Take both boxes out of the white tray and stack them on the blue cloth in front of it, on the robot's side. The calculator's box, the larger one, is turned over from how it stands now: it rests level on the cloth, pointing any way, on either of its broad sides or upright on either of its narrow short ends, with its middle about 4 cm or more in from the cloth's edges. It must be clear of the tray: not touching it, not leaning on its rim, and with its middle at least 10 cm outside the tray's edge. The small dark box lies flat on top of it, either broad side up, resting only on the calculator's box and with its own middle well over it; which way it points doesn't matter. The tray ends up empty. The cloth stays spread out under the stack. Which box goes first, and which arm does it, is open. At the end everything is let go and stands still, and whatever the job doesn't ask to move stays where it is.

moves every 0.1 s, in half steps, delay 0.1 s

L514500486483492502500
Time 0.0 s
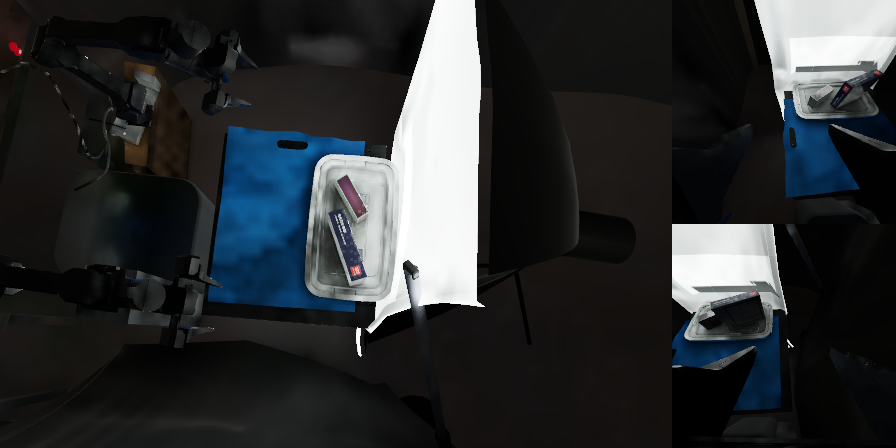C577 R436783268576564491488499401087 L450780392578562490487500401087

L530502474464484506500
L548504457443474513500
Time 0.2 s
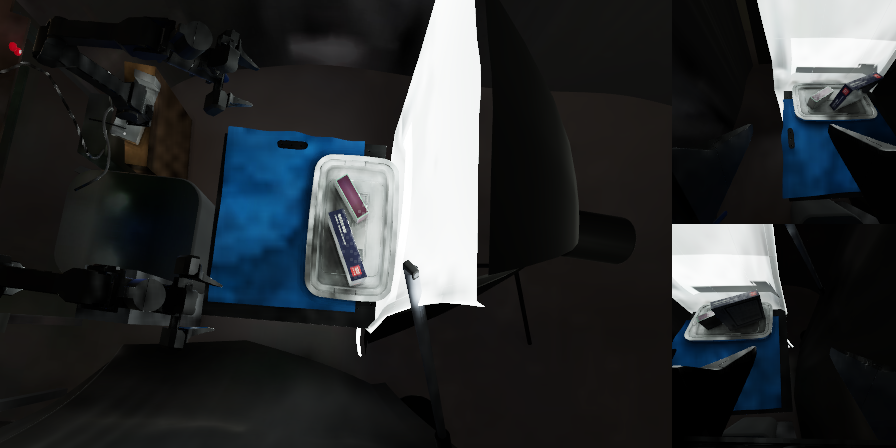C577 R436783268576564491488499401087 L454781389577563487496485401087

L556506449433470517500
L558510442429466521500
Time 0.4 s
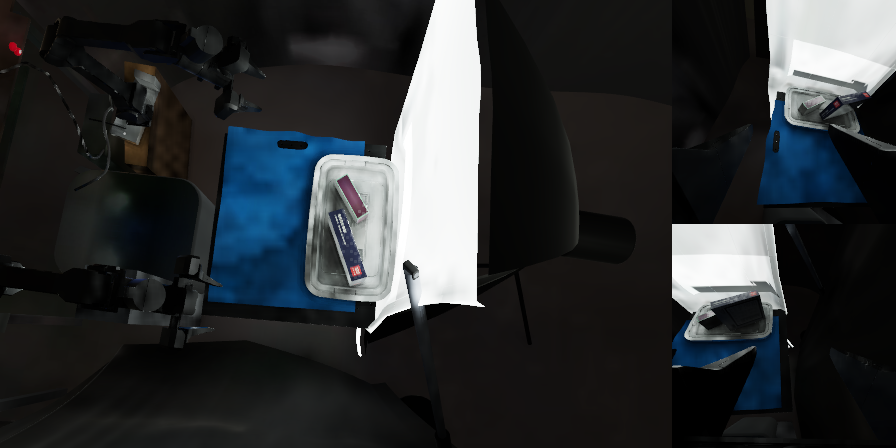C577 R436783268576564491488499401087 L458782385575564482505467406087

L558512442430466522500
L558516439430466525500
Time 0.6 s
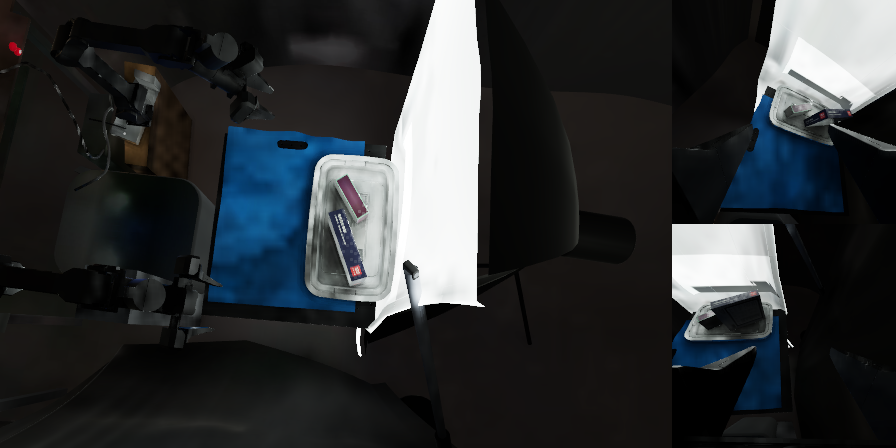C577 R436783268576564491488499401087 L464783379573564476520447417087

L557518438431466527500
L554522435433466531500
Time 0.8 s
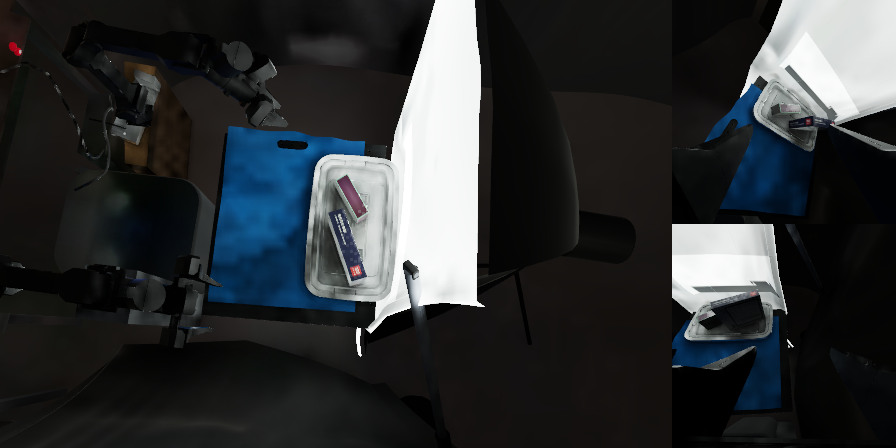C577 R436783268576564491488499401087 L470785373570564469534432435087

L553526433434466532500
L551532432435466537500
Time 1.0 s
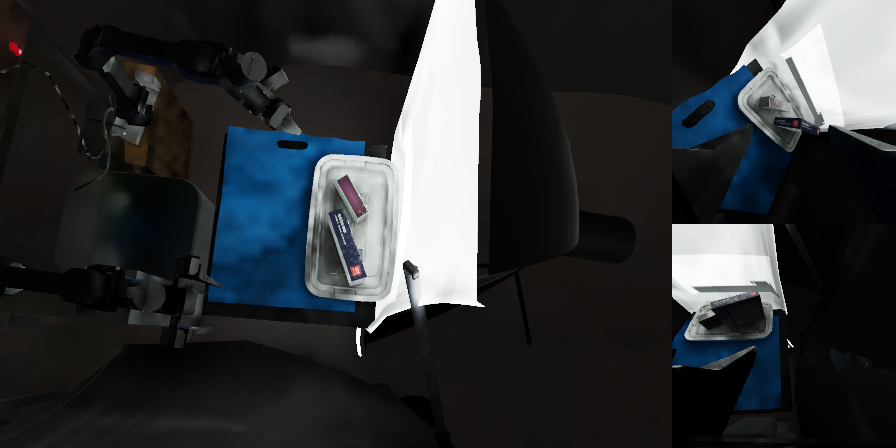C577 R436783268576564491488499401087 L475788367567564463549424457087

L550534430437466538500
L547538428440468541500
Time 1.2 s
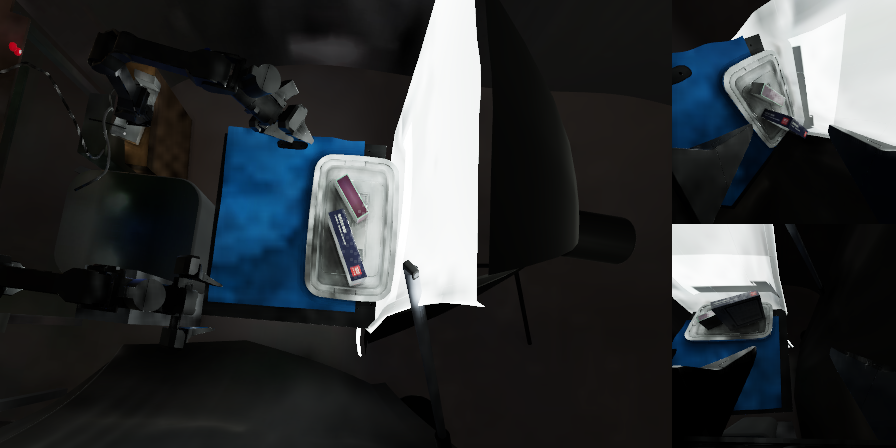C577 R436783268576564491488499401087 L480792360564564458563425481087

L544540428440466544500
L541546425442466547500
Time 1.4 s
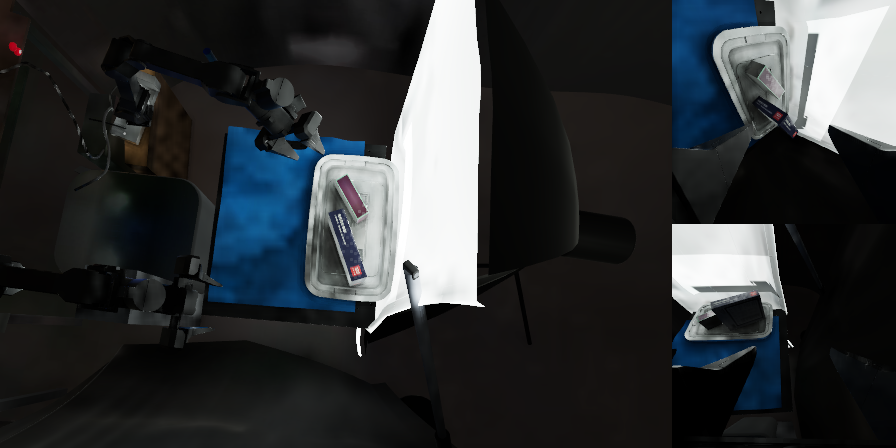C577 R436783268576564491488499401087 L485796352560564452575434504087

L540550423444468548500
L539558419446468551500
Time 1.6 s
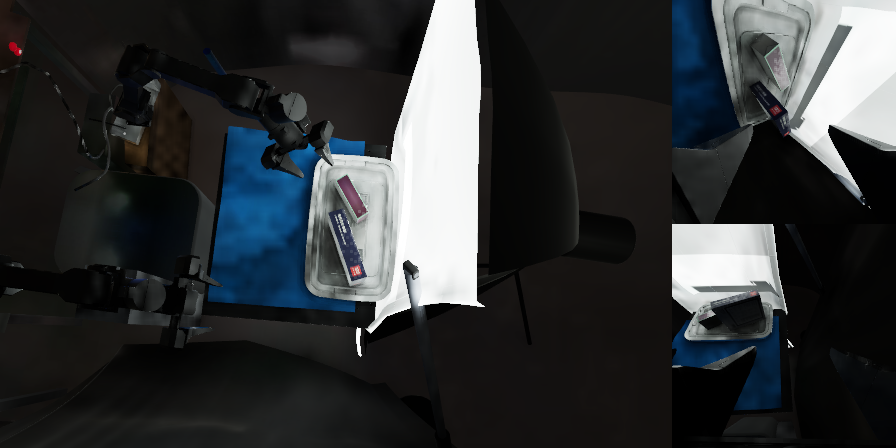C577 R436783268576565491488499401087 L489802345555564447583450525087

L537564415446468554500
L529556426461478540500
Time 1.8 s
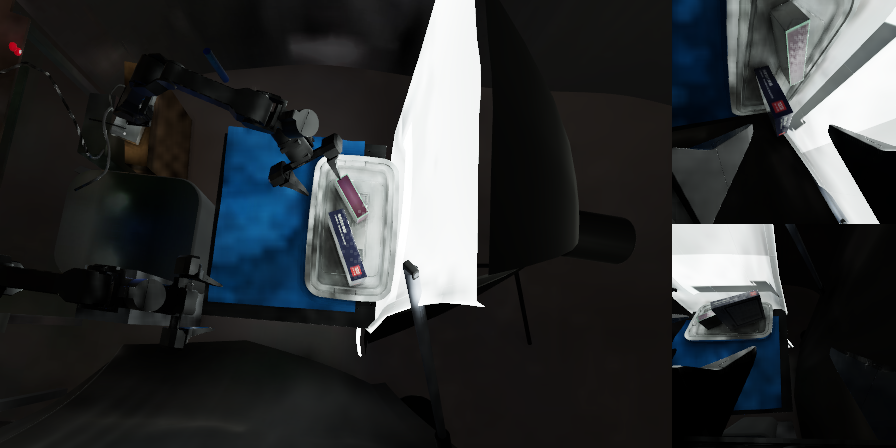C577 R436783268576565491488499401087 L493810334549563440586476545087

L521546441475488526500
L512522472488494511500
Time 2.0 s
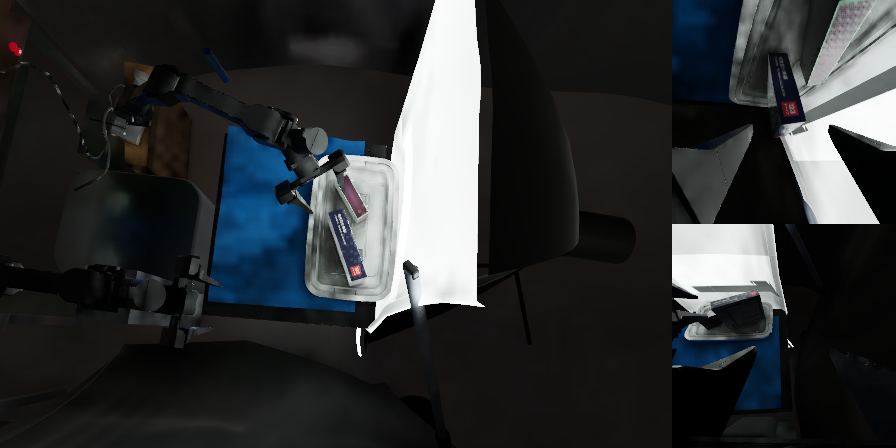C577 R436783268576565491488499401087 L494814330547563438586484548087

L504508493
hold
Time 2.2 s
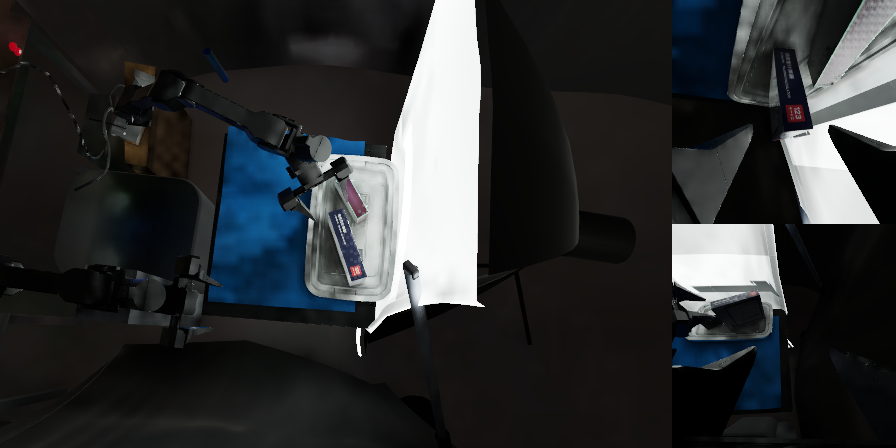C577 R436783268576565491488499401087 L495815329547562437585487551087

hold
hold
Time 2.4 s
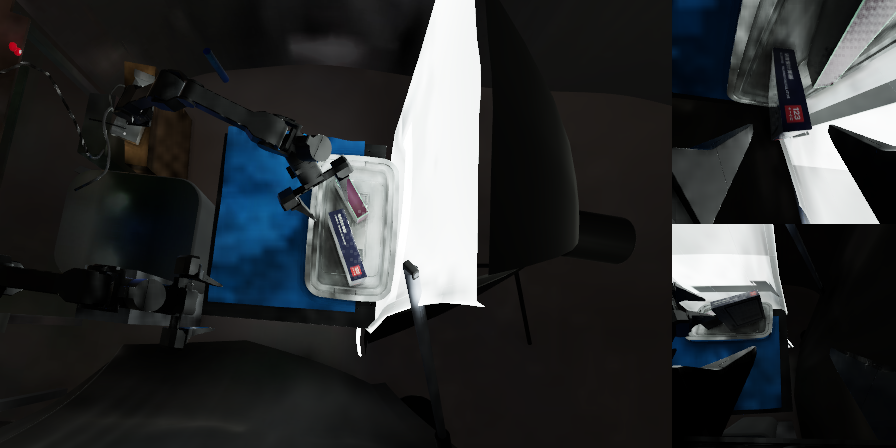C577 R436783268576565491488499401087 L495815329547562437585487551087

hold
L506504489501502499500
L512508483
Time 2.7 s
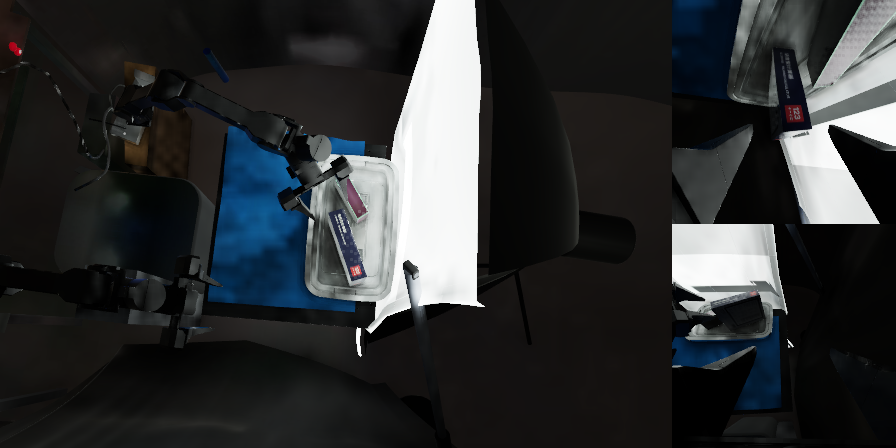C577 R436783268576565491488499401087 L496815328547562437585487550087

L515510475503502497500
L513512476
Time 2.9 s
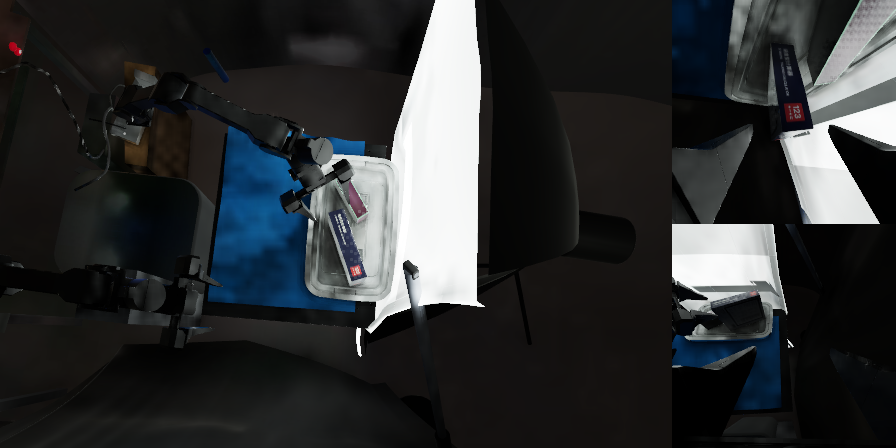C577 R436783268576565491488499401087 L497816325547562437586486550087

L513512479
L513516479
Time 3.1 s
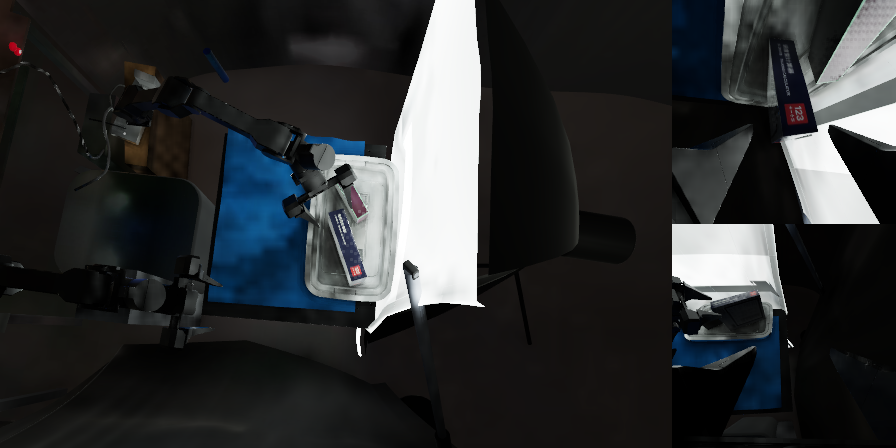C577 R436783268576565491488499401087 L498817324547562437586485549087

L516518479
L516518479
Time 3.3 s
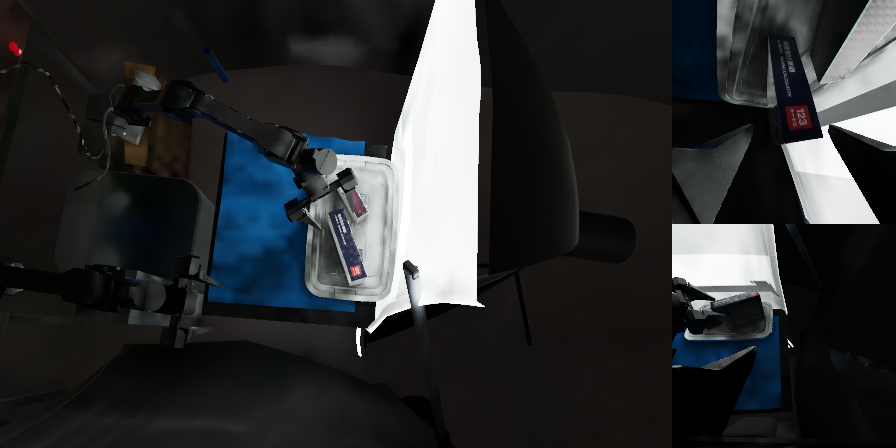C577 R436783268576565491488499401087 L499819322547562437586485549087

L515518483500502500500
L515518483500502500496
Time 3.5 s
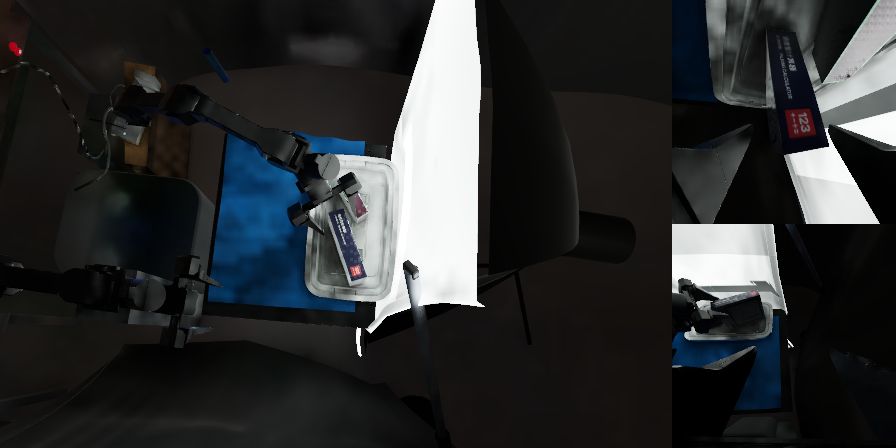C577 R436783268576565491488499401087 L501821320547562437586485549087

L515518483
L502512487501502501478
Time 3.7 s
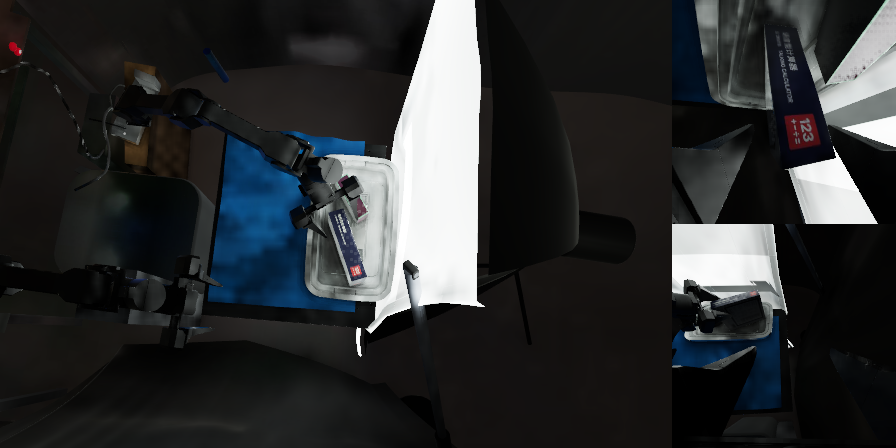C577 R436783268576565491488499401087 L502823318546562437586485548081

L490504493501502504481
L483498494501504504480
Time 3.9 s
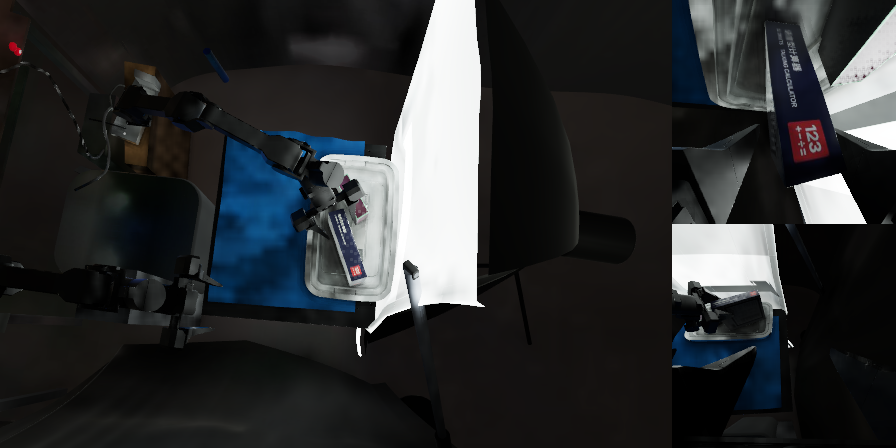C577 R436783268576565491488499401087 L501824317545564437587486548053

L479498492500506506500
L480498494501508504460
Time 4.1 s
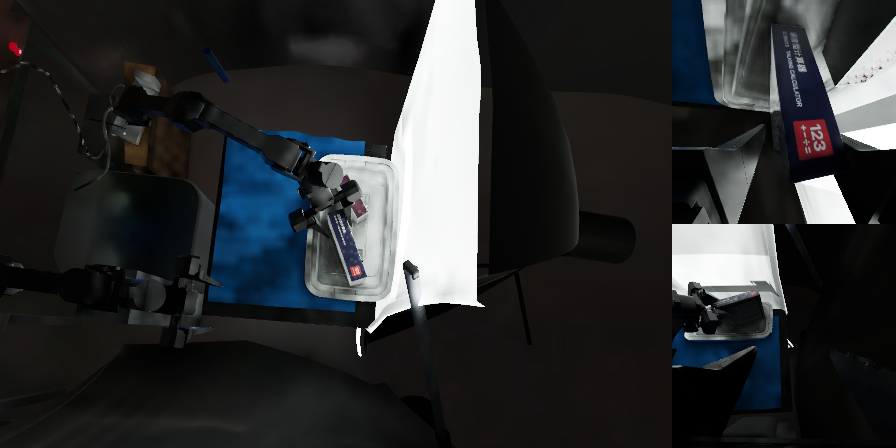C577 R436783268576565491488499401087 L500823317543564436588487546045

L480502494500506506460
L489498497500504503462
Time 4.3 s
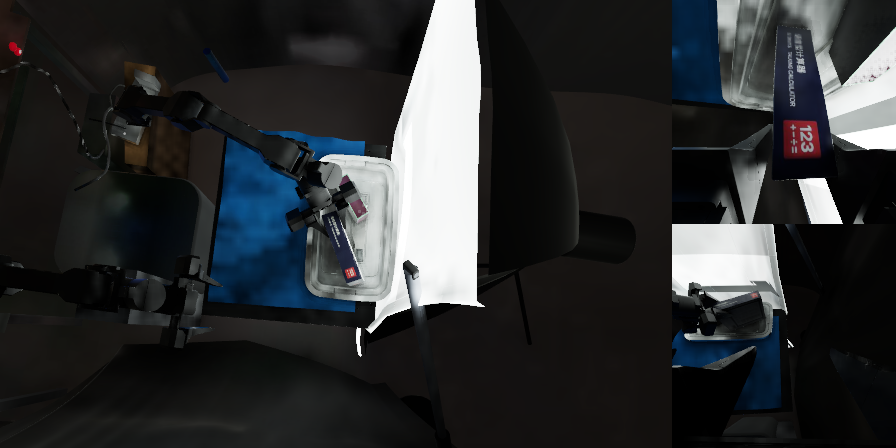C577 R436783268576565491488499401087 L498823317540565436589488544036

L496502498501502501465
L489470503500500500466
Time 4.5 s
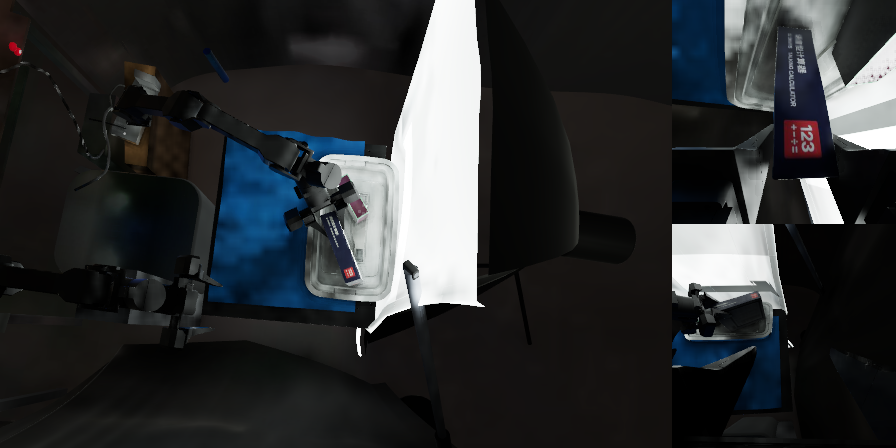C577 R436783268576565491488499401087 L497823317539565436589489544036

L480444508500500500466
L473428512
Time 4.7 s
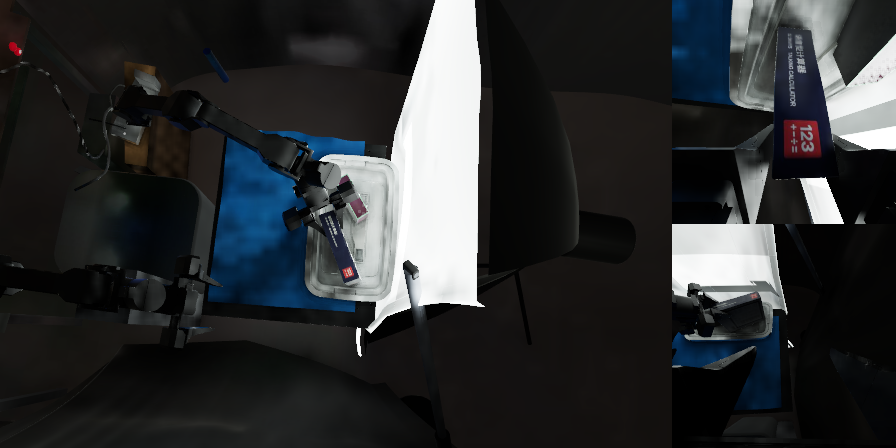C577 R436783268576565491488499401087 L495820317539566436589490544036

L471422513
L481452507
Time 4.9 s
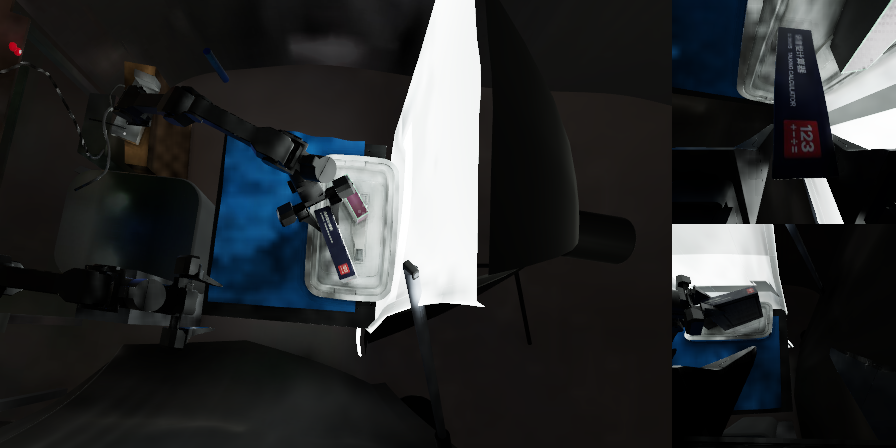C577 R436783268576565491488499401087 L492812318539566436589490544036

L493482501
L500494500
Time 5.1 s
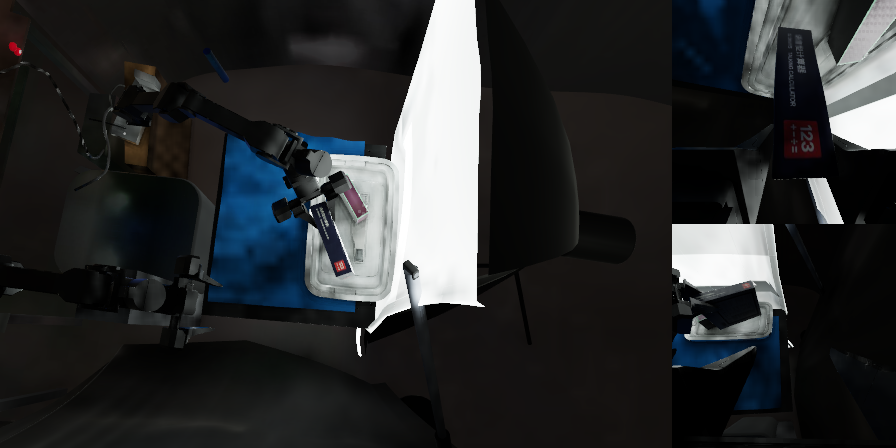C577 R436783268576565491488499401087 L491810319539566436589490544036

hold
L501496499
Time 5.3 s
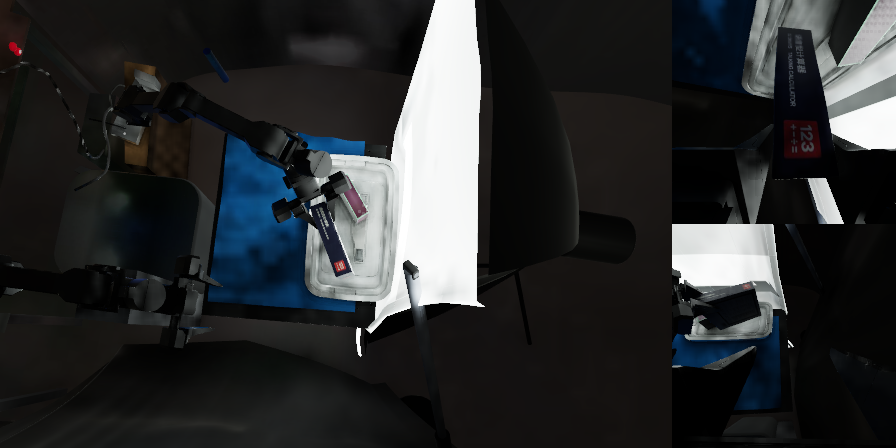C577 R436783268576565491488499401087 L491810319539566436589490544036

L503496500
hold
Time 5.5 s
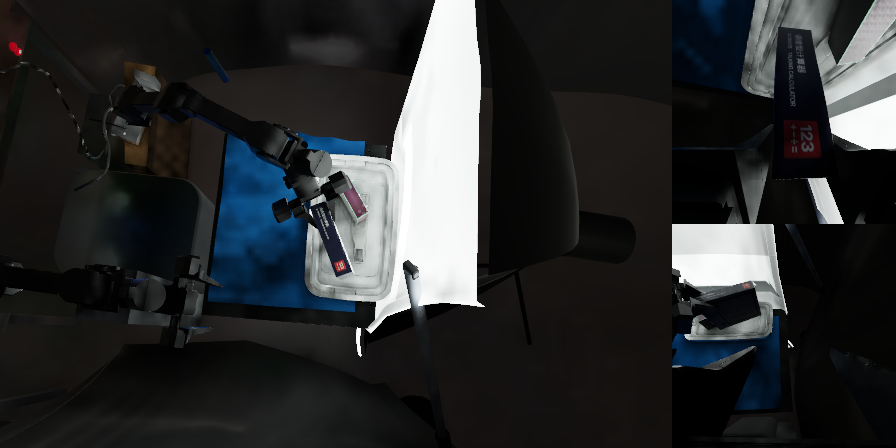C577 R436783268576565491488499401087 L492809319539566436589489544036

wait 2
L487496493509508489490
L475494488518518478490
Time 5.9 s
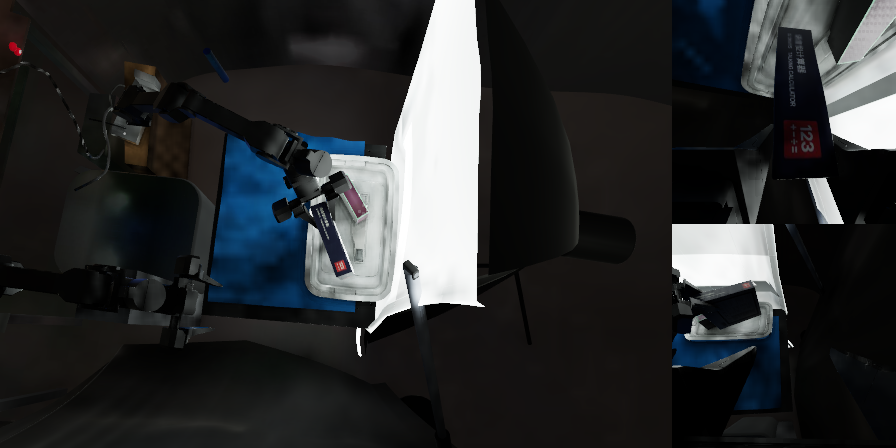C577 R436783268576565491488499401087 L491809319539566436590487542036

L458496479529530467490
L450492476535538461490
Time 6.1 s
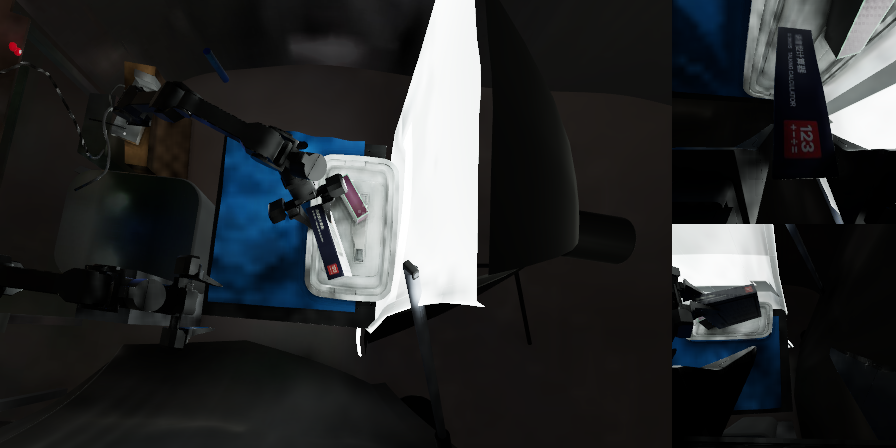C577 R436783268576565491488499401087 L487809317540567438591474531036

L447492479538540458490
L447494482538540458490
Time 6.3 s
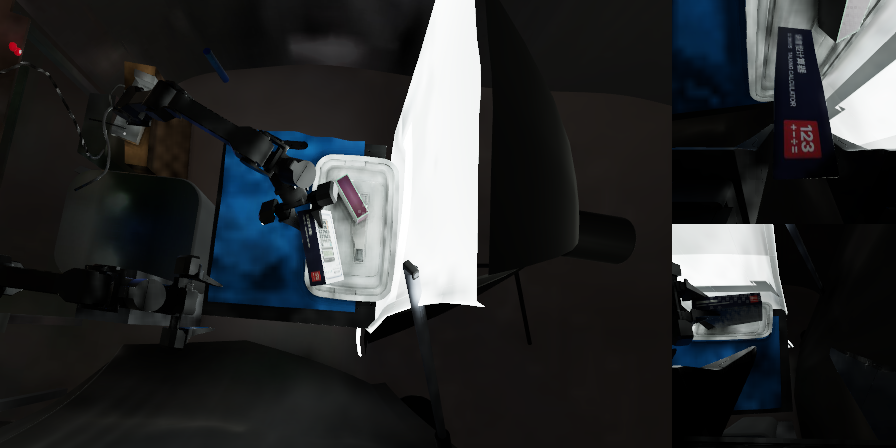C577 R436783268576565491488499401087 L482808314541569441590458513036

L445496486539542460490
L444498487541542461490
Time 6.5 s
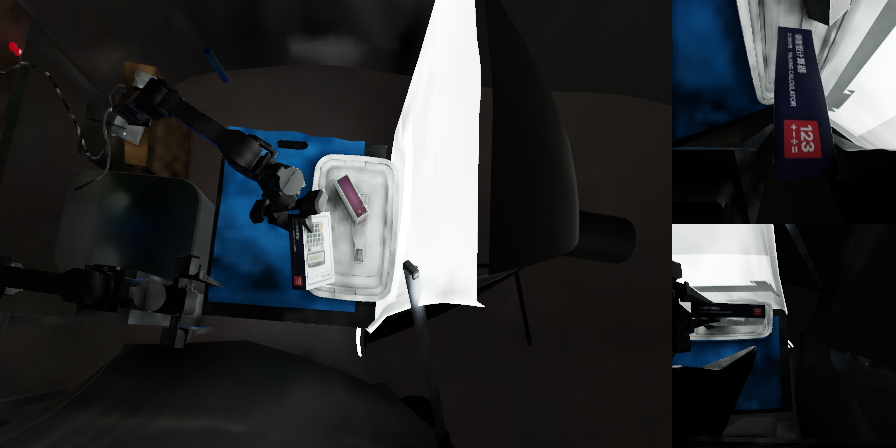C577 R436783268576565491488499401087 L476807313542571444583445493036

L445496492539542460490
L444498493539542463490
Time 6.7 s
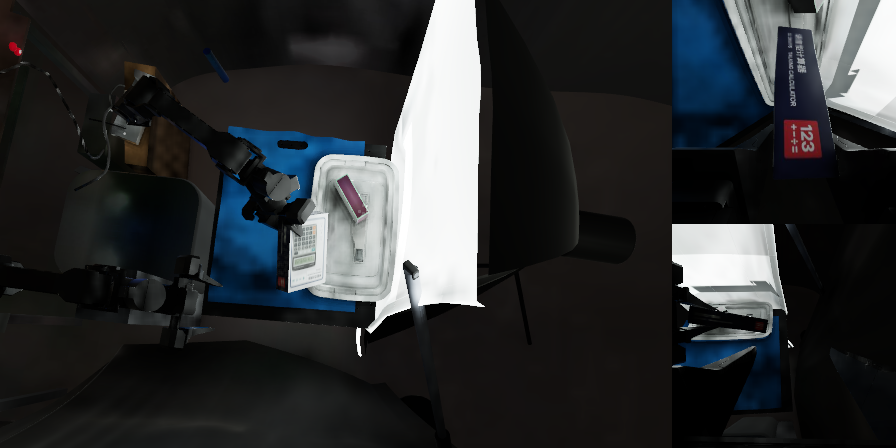C577 R436783268576565491488499401087 L469806311544573448569435468036

L445498497539542463490
L443498499539544463490
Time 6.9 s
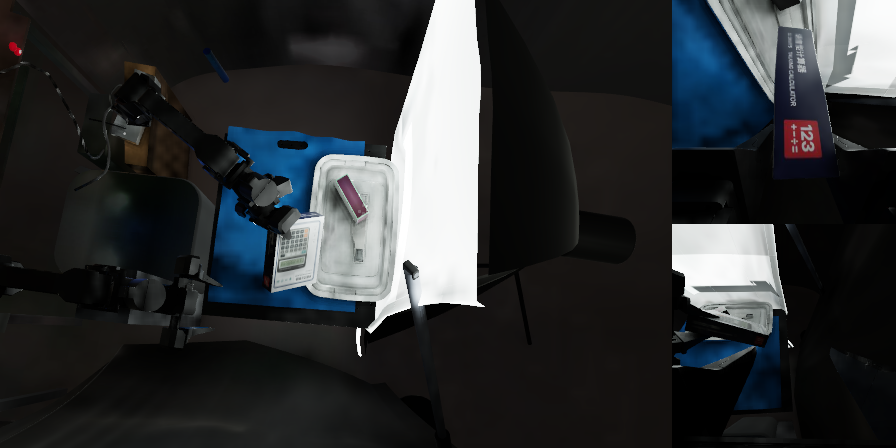C577 R436783268576565491488499401087 L465806311545574449559433454036

L445500503540544464490
L445500503540544464490
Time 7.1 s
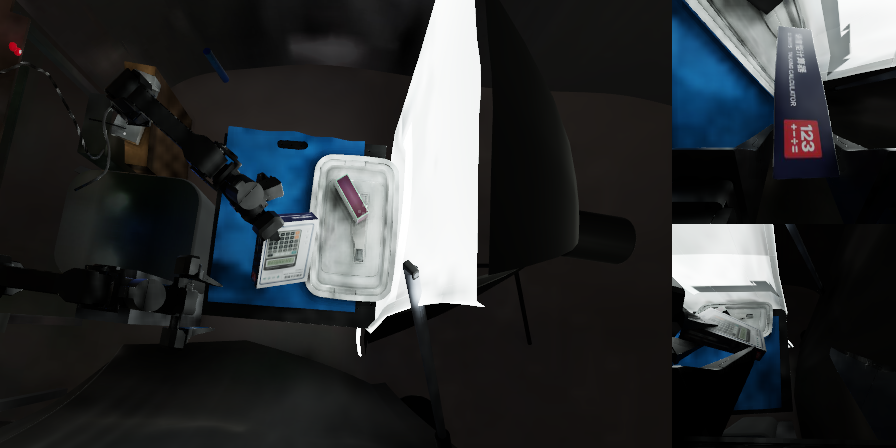C577 R436783268576565491488499401087 L458806311547575453536435433036

L445500506540544464490
L446504510540544464490
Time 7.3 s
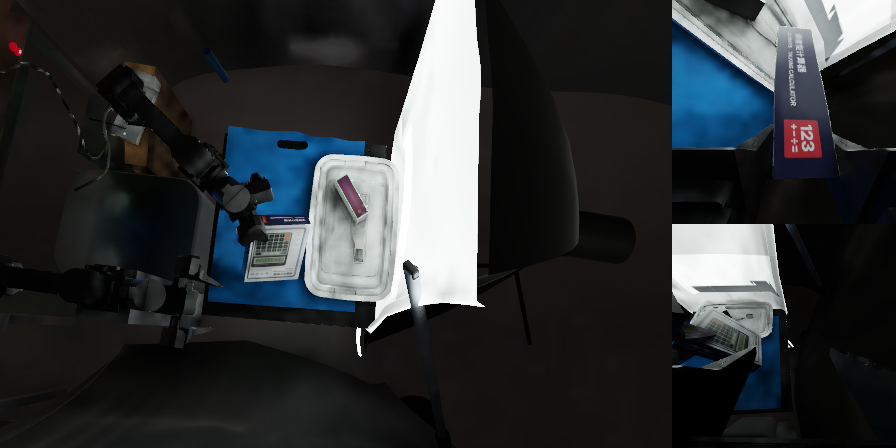C577 R436783268576565491488499401087 L454805312548575455522440423036

L449502513540542464490
L449502513542544466490
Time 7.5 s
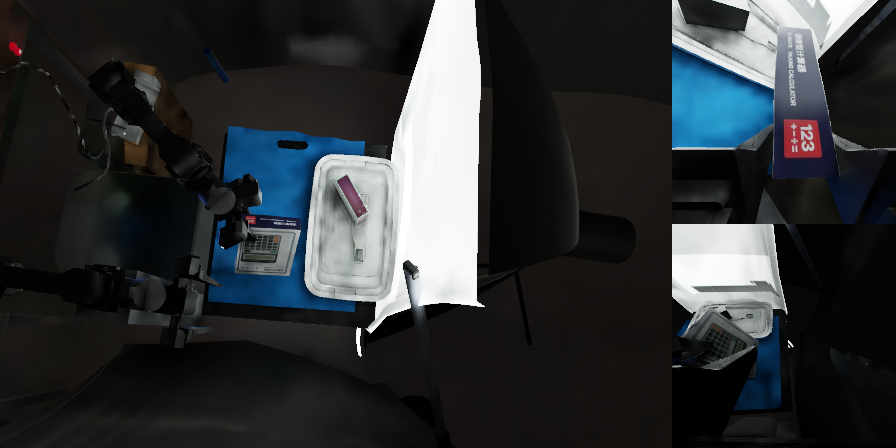C577 R436783268576565491488499401087 L448805313550575457502450414036

L449504516543544467490
L450508517543544467490
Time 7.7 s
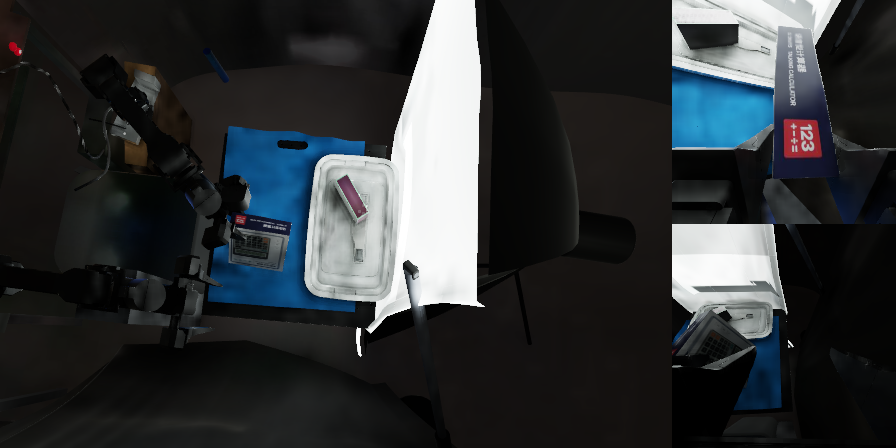C577 R436783268576565491488499401087 L443805314552575460482464409036

L453518520543544467490
L454524522543544467490
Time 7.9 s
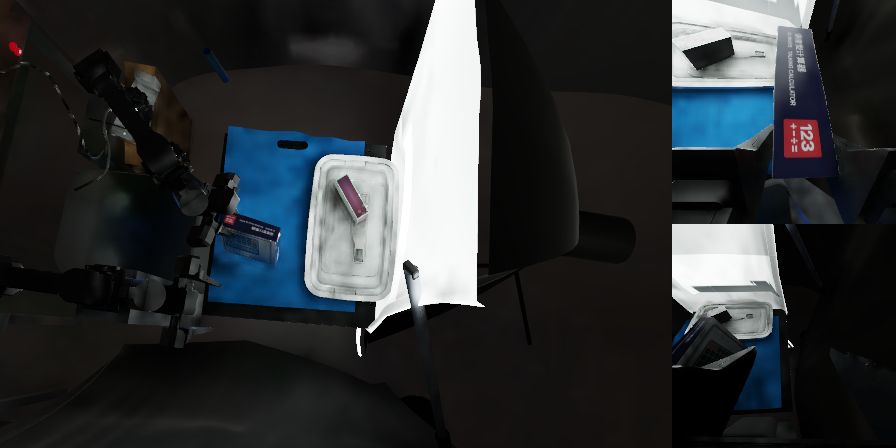C577 R436783268576565491488499401087 L438807316555575463465480409035

L466538519533532477490
L477548514522522485490
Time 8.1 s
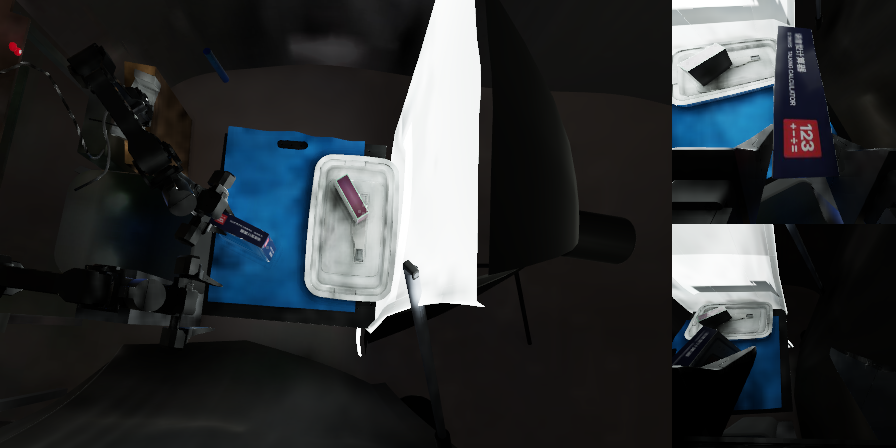C577 R436783268576565491488499401087 L434810318557574464450496413035

L490532507510508493490
L497508503
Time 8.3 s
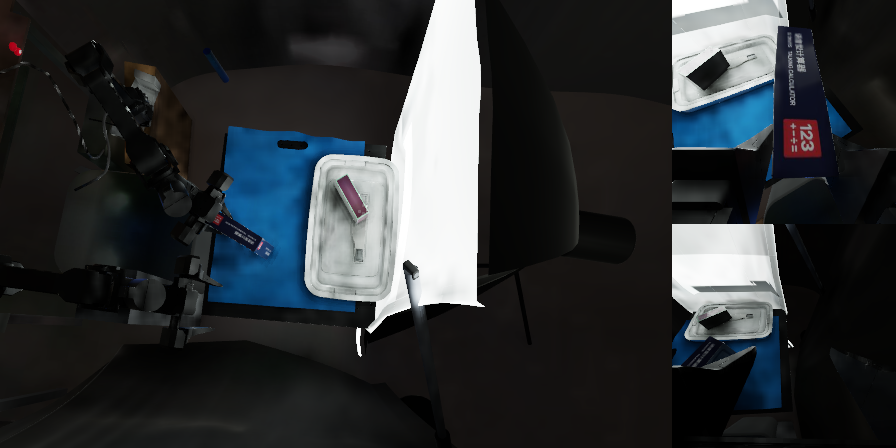C577 R436783268576565491488499401087 L433814319557574465447501415035

hold
hold
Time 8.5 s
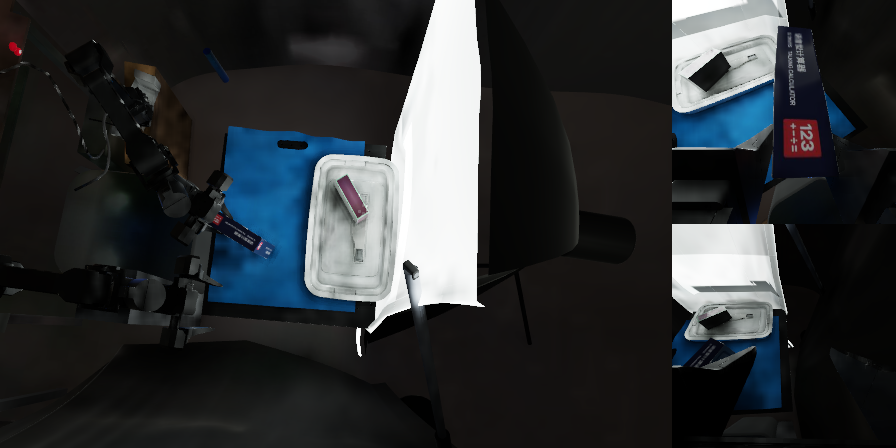C577 R436783268576565491488499401087 L433813319558574465448501415035

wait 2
L501500501497500503490
L503504503496500507490
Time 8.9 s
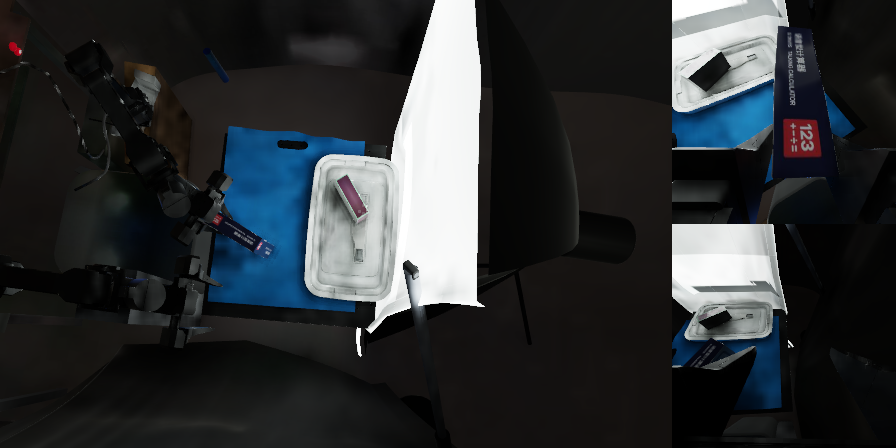C577 R436783268576565491488499401087 L433813319558574465448501415035

L503504503494500508490
L503502503491500508490
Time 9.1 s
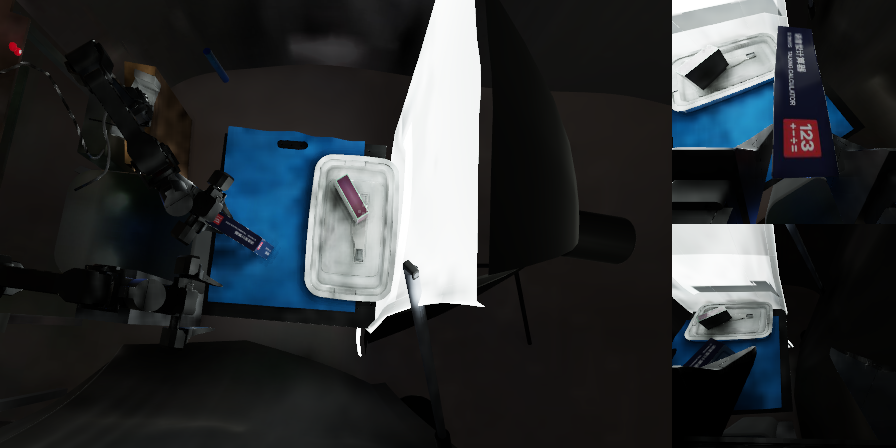C577 R436783268576565491488499401087 L433814319555575464448497415035

L503504503491500508490
L503502503494500508490
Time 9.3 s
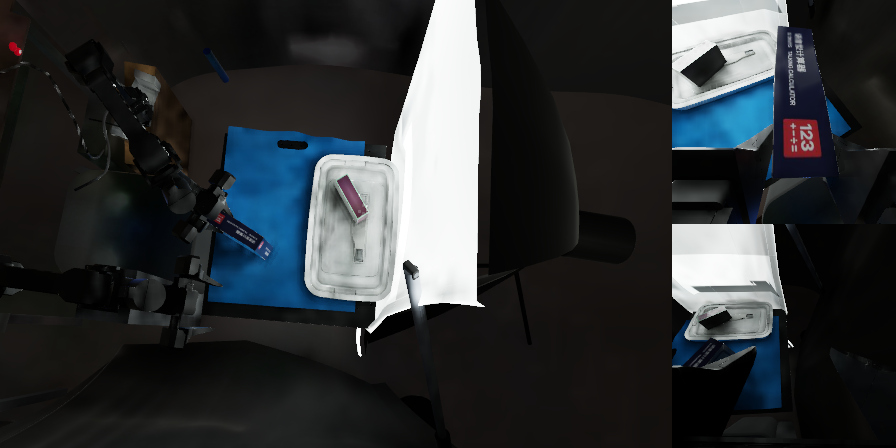C577 R436783268576565491488499401087 L433814319553575461448493415035

L501508501497500506490
L500508500
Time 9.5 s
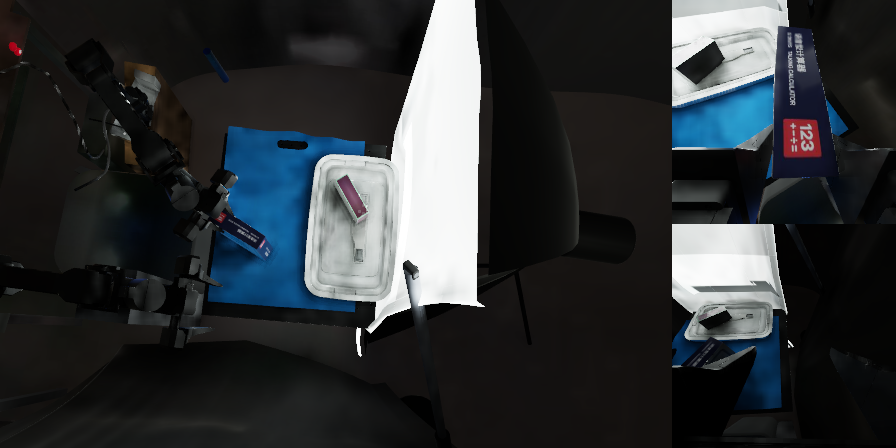C577 R436783268576565491488499401087 L434814319552576460448491415035

L500510500
L500512500
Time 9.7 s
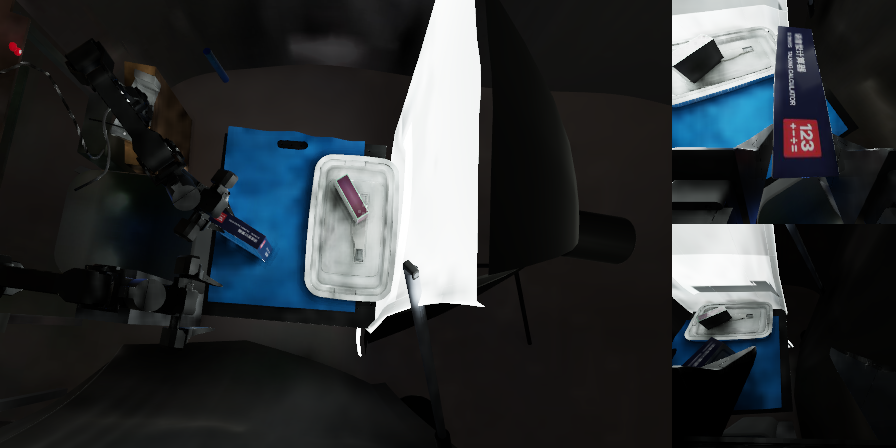C577 R436783268576565491488499401087 L434815319552576460448491415035

L501510501
L500510500
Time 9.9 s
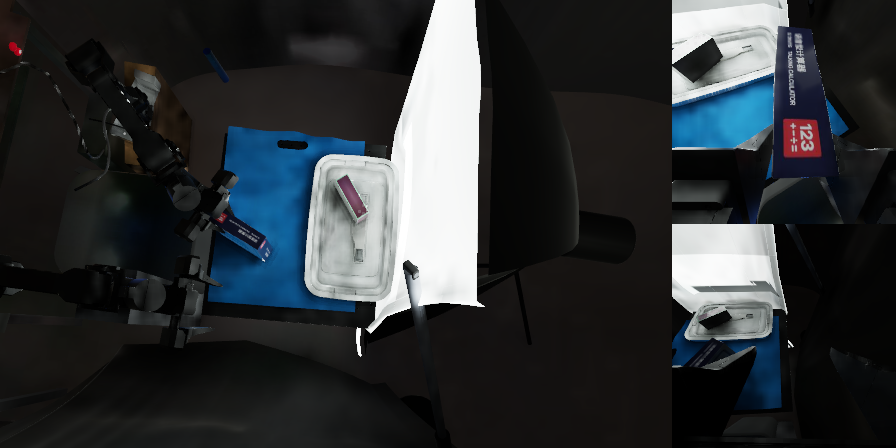C577 R436783268576565491488499401087 L434816319552576460448491415035

L497508500
L500510500
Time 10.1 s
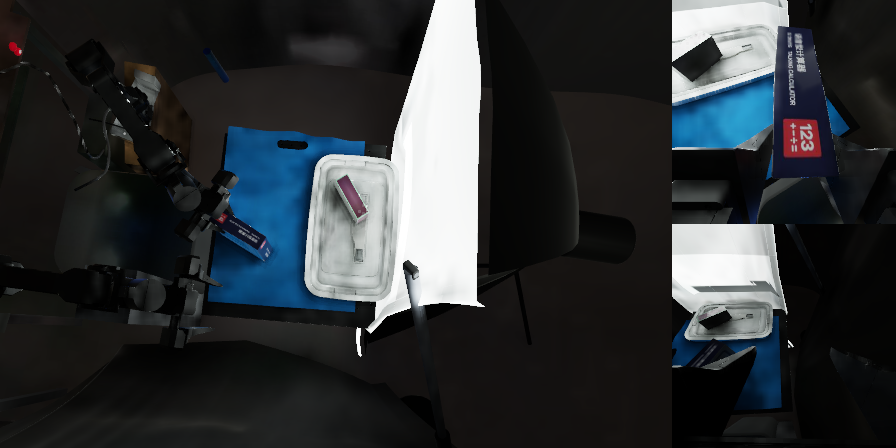C577 R436783268576565491488499401087 L434816319552576460448491415035

L500510500
L500510500
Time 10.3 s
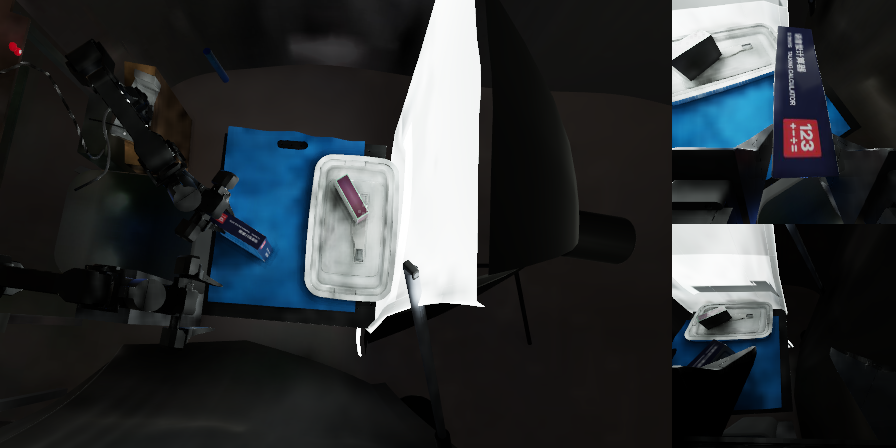C577 R436783268576565491488499401087 L434817319552576460448491415035

L499510501
L500512500
